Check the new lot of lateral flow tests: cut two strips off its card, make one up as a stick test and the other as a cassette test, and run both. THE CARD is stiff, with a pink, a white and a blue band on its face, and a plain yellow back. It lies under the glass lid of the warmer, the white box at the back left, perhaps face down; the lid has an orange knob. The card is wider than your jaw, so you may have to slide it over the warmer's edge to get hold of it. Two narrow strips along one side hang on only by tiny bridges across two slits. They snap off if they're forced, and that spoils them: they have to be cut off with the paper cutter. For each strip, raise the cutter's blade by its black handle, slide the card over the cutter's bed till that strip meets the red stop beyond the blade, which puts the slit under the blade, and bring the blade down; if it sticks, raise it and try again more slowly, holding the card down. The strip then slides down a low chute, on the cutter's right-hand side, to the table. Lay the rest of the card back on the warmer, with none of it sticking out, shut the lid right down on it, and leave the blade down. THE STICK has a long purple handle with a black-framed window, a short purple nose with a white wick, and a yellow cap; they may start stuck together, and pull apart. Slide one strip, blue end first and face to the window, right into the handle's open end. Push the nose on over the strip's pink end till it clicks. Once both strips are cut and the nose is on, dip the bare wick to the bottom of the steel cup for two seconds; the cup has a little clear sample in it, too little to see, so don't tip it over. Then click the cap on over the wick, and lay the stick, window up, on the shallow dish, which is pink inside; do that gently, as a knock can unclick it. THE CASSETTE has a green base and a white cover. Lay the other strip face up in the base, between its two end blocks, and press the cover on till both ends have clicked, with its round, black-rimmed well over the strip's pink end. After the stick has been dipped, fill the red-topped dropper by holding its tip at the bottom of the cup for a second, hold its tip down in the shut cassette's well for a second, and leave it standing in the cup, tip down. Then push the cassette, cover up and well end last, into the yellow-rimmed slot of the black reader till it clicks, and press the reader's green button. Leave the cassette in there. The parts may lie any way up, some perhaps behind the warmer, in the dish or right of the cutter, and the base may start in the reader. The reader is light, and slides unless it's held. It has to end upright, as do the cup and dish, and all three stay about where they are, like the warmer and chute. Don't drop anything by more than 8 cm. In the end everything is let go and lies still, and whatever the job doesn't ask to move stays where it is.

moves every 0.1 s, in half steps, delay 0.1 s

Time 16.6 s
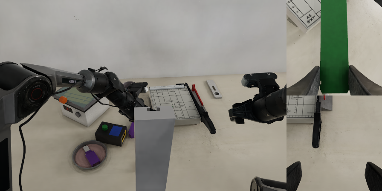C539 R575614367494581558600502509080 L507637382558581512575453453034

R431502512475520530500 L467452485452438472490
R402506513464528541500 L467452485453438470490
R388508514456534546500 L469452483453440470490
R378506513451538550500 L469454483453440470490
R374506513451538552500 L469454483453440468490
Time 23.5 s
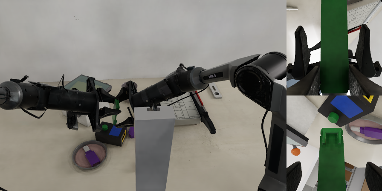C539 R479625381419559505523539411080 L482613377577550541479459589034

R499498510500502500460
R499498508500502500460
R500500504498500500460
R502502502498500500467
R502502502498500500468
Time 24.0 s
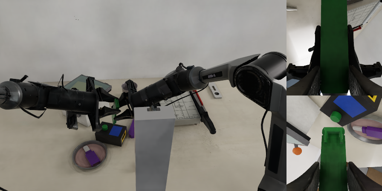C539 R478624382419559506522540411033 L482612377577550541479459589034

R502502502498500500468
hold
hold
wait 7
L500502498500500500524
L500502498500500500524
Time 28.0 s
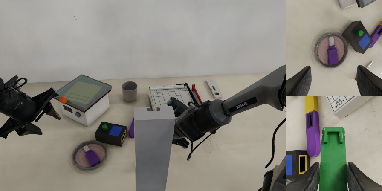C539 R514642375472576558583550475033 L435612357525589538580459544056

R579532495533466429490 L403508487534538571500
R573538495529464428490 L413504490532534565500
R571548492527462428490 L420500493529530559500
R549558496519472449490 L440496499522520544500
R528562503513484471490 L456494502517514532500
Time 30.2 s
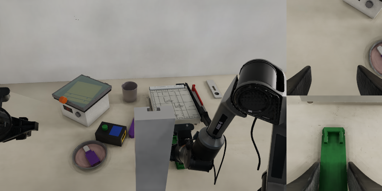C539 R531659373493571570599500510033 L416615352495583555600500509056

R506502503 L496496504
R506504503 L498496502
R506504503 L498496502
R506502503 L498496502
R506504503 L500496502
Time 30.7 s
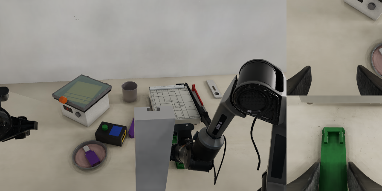C539 R531659373493571570599500510033 L415615352494583556599500511056

R506504501 L500496502
R506504501 L500496502
R506504501 L500496502
R506504503 L500496504
R506504501 L500496504
R506504501 L500496502
R506504501
R506504501500502498524 L500496502502500500490
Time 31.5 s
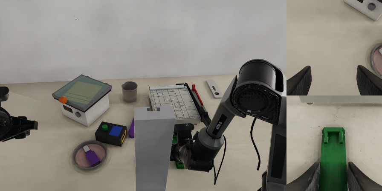C539 R531659373493571570600500510033 L415615353493583556599500511056

R506504501500502498524 L500496502502500500490
R506504501500500498520 L500498502502500500494
R504502502
R504500502
hold
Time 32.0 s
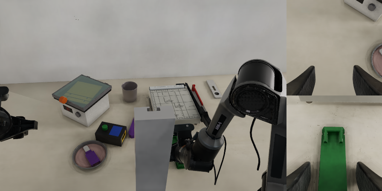C539 R531660373493571570599500510056 L415615353493582556599501511046

hold
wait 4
R502484500 L506502523498510500500
R502466500 L510504545498518500500
R502436500 L521504596498538502500
R502418498 L530510637496554502500
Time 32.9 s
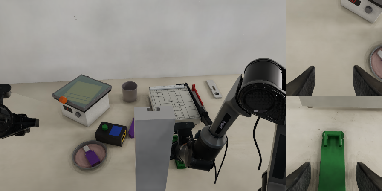C539 R531656373493570571599499511056 L416615357497582557600501505046

R489420515495498516500 L536512662496564504500
R475428534489492531500 L539512668496568504500
R485406555492484545500 L537514650496562502500
R498378566495474550500 L536512630496556502500
R540366548503472532500 L532514585494542499500
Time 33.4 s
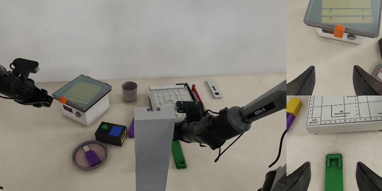C539 R532640380481571568598517510056 L421616389517584552594502465046

R574370525505472516500 L527514553492532499500
R605398489503480494500 L520512522492518497500
R624420465498488478500 L516510505494510497500
R636448440489500467500 L512508497494506497500
R639464426483508462500 L511508495494506497500
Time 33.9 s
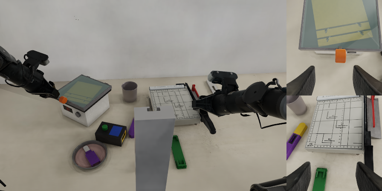C539 R552618383470569566595521521056 L424617399524584548587503451046

R622478421481512466500 L511508495494506497500
R606484421481516470500 L511508495494504497500
R570488440486512479500 L511508495494504497500
R546488458491508483500 L510508497494504497500
R522488478497502492500 L510508497494504497500
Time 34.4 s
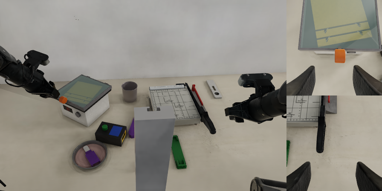C539 R575616369492580559599503510056 L424617399525584548587503451046

R507486491 L511508495494504497500
R498486500 L509510495494504497500
R496486502 L511510495494504497500
R496486502 L511510495494504497500
R496486502 L509510495494504497500
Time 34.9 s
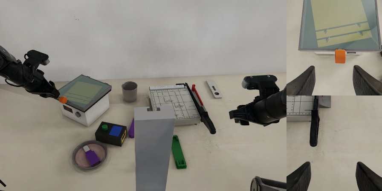C539 R577616367495582557600500509056 L424617399525584548587503451046

R494486501 L509510495494504497500
R494486501 L509510495494504497500
R496488502 L511510495494504497500
R496490502 L511510495494504497500
R496490502 L508508497494502497500
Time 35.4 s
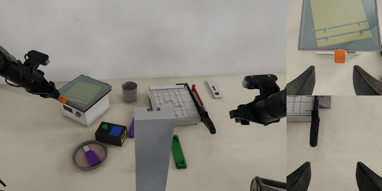C539 R577615367495582557600500509056 L424617399525584548587502450046

R494490501 L506506497
R494490503 L506506497
R496492502 L506504497
R496494502 L506504497
R496494502 L504504496
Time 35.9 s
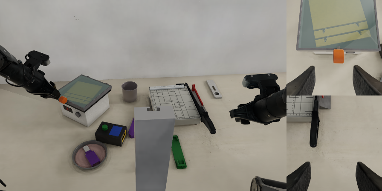C539 R577615367495581558600500509056 L425618399525585547587502450046

R496494502 L504504498
R496494502 L504504498
R496496502 L504504498
R496496502 L502504498
R496494502 L502504498
R496496502 L502504498
R496496502 L502504498
R496496502 L502504498
R496496502 L502502498
R496496502
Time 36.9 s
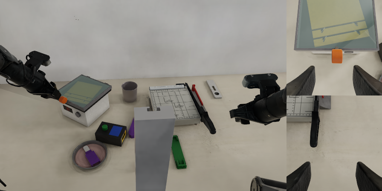C539 R577615367495581558600500509056 L425618399526585546586501450046

R496496502
R496496502 L504510502
R498496500 L505520509
L512540519
L515556530502500500500
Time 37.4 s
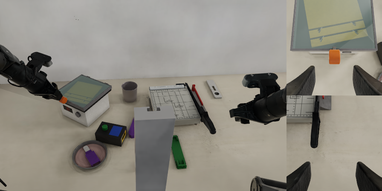C539 R577614367494581558600500509056 L426620399527585545586500449046

L517558530
L516554528
L510540519
L507528515
L501516508
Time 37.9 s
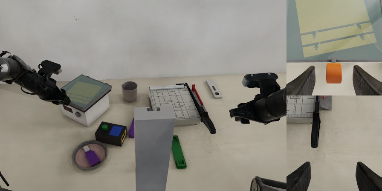C539 R577614367494581558600500509056 L430629404527585544586499449046

L500508504
L498506502
L498504500
L498504500
L498504500
L498504500
L498504500
hold
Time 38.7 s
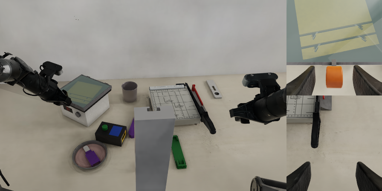C539 R577614367494581558600500509056 L430631405527585545586499449046

hold
L500500500500502502495
L500500500500502502495
L500500500500502500490
L498500500500500500490
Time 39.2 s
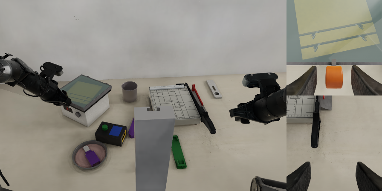C539 R577614367494581558600500509056 L430631405527585545586500449039

L498500500500500500490
L498500500500500500490
L498500500500500500490
L498500500500500500490
L498500500500500500490
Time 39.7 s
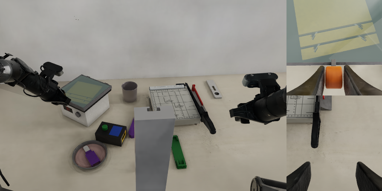C539 R577614367494581558600500509056 L430631405527585545586500448020

L498500500500500500491
L498500500500500500491
L498500500500500500495
L498500500500500500495
L498500500500500500495
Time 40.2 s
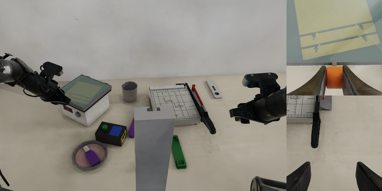C539 R577614367494581558600500509056 L430631405527585545586500449018

L500500500500500500505
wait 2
L502480502502500498500
L505460507504500496500
L514416519511500493500
L523372536519500490500
L537346558525500486500
L550342571528500484500
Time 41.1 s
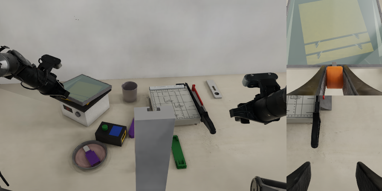C539 R577614367494581558600500509056 L431622407529583548585500448018

L560356588528498482500
L567370598528498482500
L573394607526498484500
L576414613524498484500
L578438619524498484500
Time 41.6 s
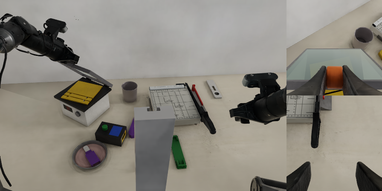C539 R577614367494581558600500510056 L442597426537570561585501448018

L579456622521498486500
L570476611519498488500
L561492600517498487500
L544500570513498491500
L530502549509498495500
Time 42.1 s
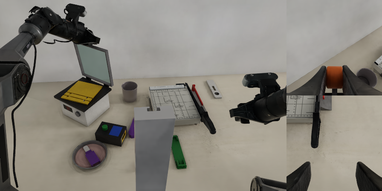C539 R577614367494581558600500510056 L457591448543557570585500448018

L516500526504498496500
L507500513
L501498506
L501498506
L502498504
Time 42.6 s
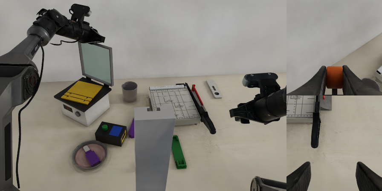C539 R577614367494581558600500510056 L459592453544555571585500448018

L502498504
L500498504
L502498504
L500498504
L500498504
hold
L502498504
L502498504
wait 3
L500498502500498500528
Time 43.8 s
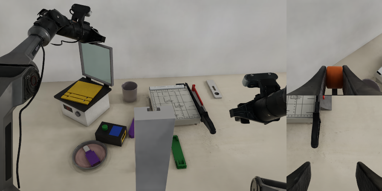C539 R577614367494581558600500510056 L460592453544555572585500448018

L498498500500498500528
L498496500502498500517
L498494500
L500494498
L500494498
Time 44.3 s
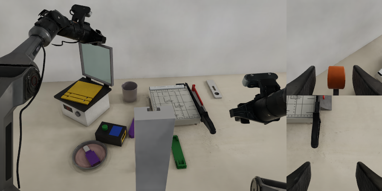C539 R577614367494581558600500510056 L459592454543555572586500449045

L500492496
L500492496
L500492496
L500492496
L500492496
L491484485
L484474472
L470456451
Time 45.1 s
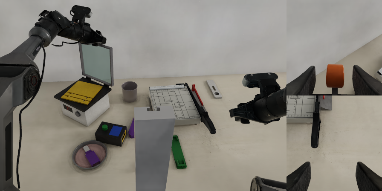C539 R577614367494581558600500510056 L459593452543555571586499449045

L462442436
L457474438498494502500
L461516442491486505500
L460572436481474506500
L453606425475464510500
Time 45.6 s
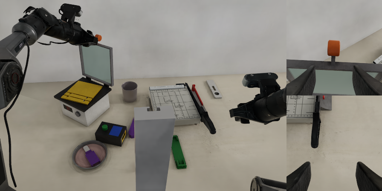C539 R577614367494581558600500510056 L452593440537560571589498455045

L451618415473458510500
L450616413473458512500
L455600424477462510500
L458586434481466508500
L470556453487476507500
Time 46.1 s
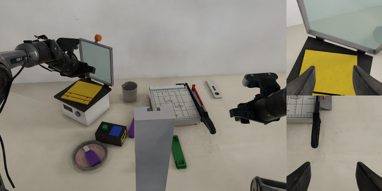C539 R577614367494581558600500510056 L443618422512577563598498482045

L479534468493484505500
L487510485498492504500
L495496493
L498490498
L498490498
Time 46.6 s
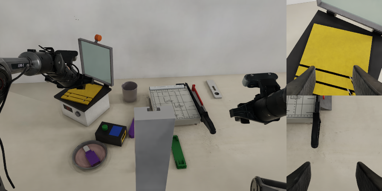C539 R577614367494581558600500510056 L440624418506580560600500490045

L498490498
L498490498
L498490498
L498490498
L498490498
L498492498
L498496498
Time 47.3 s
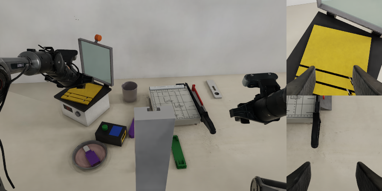C539 R577614367494581558600500510056 L440623418506579561600500490045

hold
hold
hold
L487506511500498500495
L476512522498496500495
L449522550498490500492
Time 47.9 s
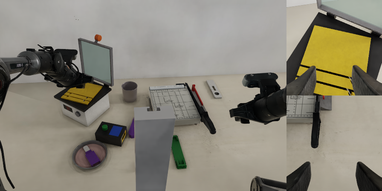C539 R577614367494581558600500510056 L440622418506579561599500490042

L427532572496486500492
L421546575494484497492
L425554570492486497492
L454560544492490497492
L478562522494494497492
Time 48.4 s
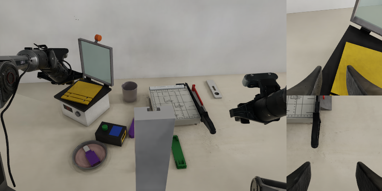C539 R577614367494581558600500510056 L426629431500580560600501498027

L493544507496498498492
L499524506500498498492
L506514503500498498492
L512514499498498498493
L527514492498498498494
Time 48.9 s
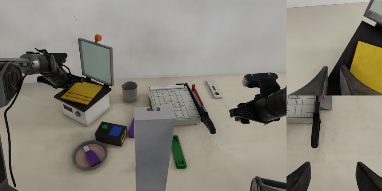C539 R577614367494581558600500510056 L424634433499581559600501500013

L541514488498500498495
L552510483500500498495
L558510479
L560510477
L560510477
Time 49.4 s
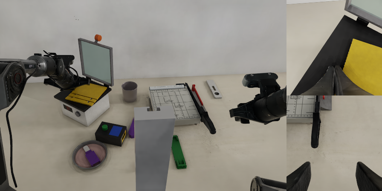C539 R577614367494581558600500510056 L432635430500580560600501499000

L554510479
L548510480
L531510487
L517508491
L507510495
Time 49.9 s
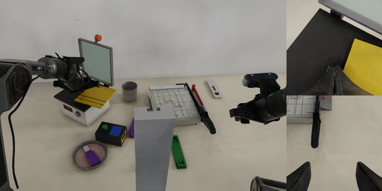C539 R577614367494581558600500510056 L441635427499580560600501499000

L505508494
L499482494
L493454493498502500500
L519444464500514500500
L548442438502526498500
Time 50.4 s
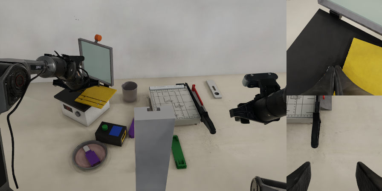C539 R577614367494581558600500510056 L441632426500581559600501498000

L559456429502528498500
L565472430502528498500
L549484448502520498500
L535488465502514498500
L519492486502508498500
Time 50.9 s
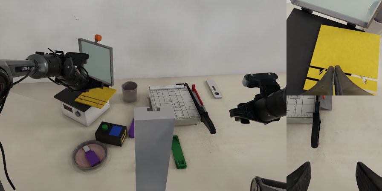C539 R577614367494581558600500510056 L451623413510580560598501481000

L512494495
L508496501
L506498501
L506498503
L506498503
L506498503
L506498503
L506498503
L504498502
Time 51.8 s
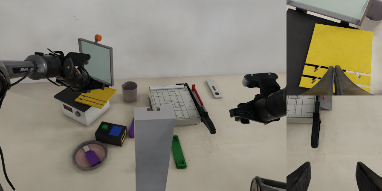C539 R577614367494581558600500510056 L452623412512579560598501478000

hold
hold
hold
R487506511496490496476 L489498483500496498500
R476510520495480493476 L477496464498494500500
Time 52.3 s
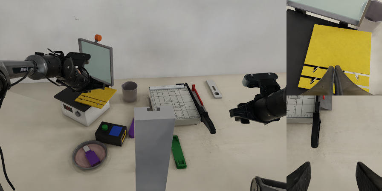C539 R576614367494581558599500510051 L453623412513579560598501478000

R456518544494458481488 L449492423498488500500
R444530563495442471500 L427488393496482500500
R437534579501432462500 L411488375496476500500
R434534584508428459500 L407488371496476500500
R432532586516428455500 L406490365492476501500
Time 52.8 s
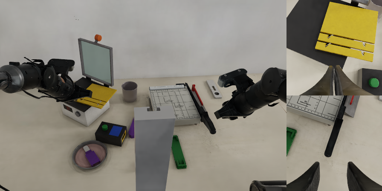C539 R565619377486585551589489543033 L442619394508579561599500487000

R430528588522428456500 L406492363490476501500
R426526588528430456500 L408494361490476501500
R422524587532430459500 L412496360490478501500
R412520584536430461500 L423498373490480501500
R404518582537428463500 L436500386490484499500
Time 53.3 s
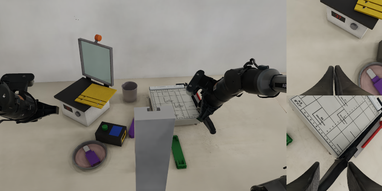C539 R549625393483582555552460575033 L423615367497580561600501504000

R394514579541428468500 L457504418490490499500
R389512574545428470500 L475506442492496497500
R380512565547428474500 L493508467492500497500
R372510559548428478500 L500508482494500497500
R365510548548426484500 L503510488494500497500
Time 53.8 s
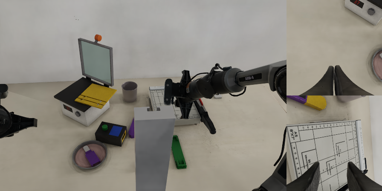C539 R528629408469570565502433574033 L415613354493581559599501511000

R360510542549426488500 L503508490494498497500
R357510531549426496500 L503510490494500497500
R353510523548426502500 L503510492494498497500
R360510517547424512500 L503510492494500497500
R364512514545424518500 L503510492494500497500
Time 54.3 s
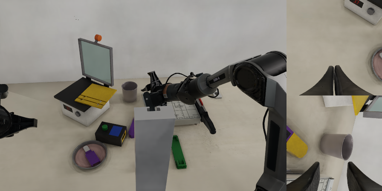C539 R500633417439551561469414541033 L415613354493581559599501511000

R394512515536434527500 L501510492494500497500
R426510521525444530500 L501508492494498497500
R462506521514460527500 L503508492494500497500
R484504517506474523500 L503510492494498495500
R495502506501486514500 L501510492494498497500
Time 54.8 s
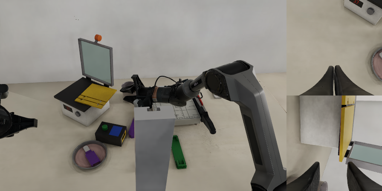C539 R481635422412527540475404510033 L415613354493581559599502510000

R500502500497492508500 L503508492494498497500
R500502498498496504500 L501508492494498497500
L501510492494500497500
R502502498 L501508492
R504504498 L503508492
